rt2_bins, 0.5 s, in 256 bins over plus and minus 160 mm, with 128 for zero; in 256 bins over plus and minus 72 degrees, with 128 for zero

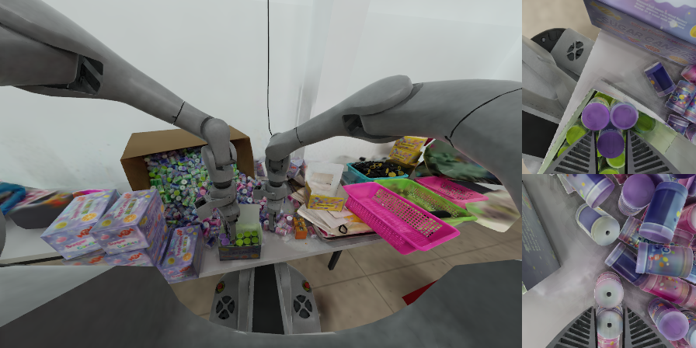R 241 -42 41, 0 0 -100, 94 -35 0, 28. L 142 141 104, 0 0 -100, 82 57 0, 31. Base. Camera -241 24 603, 86 -1 -50, -1 -100 0

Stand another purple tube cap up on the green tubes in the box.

0 125 127 175 132 128 129 203 126 122 159 122 132 130 187 128 128 128
